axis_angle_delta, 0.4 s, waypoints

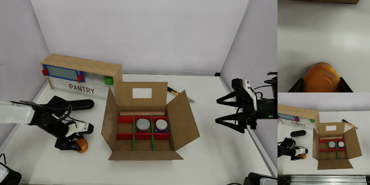R 190 -279 274, 30 85 -42, -94 33 0, 85. L 200 225 34, 3 -50 -87, -100 -9 1, 52. Camera -183 -18 678, 74 0 -67, 2 -100 2

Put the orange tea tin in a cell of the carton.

right position: 0.0 0.0 0.0; rotation: 0.08 -0.94 0.34 0.1; gripper: 8.6
left position: 0.0 0.0 0.0; rotation: -0.02 -0.03 -1.00 0.4; gripper: 3.6
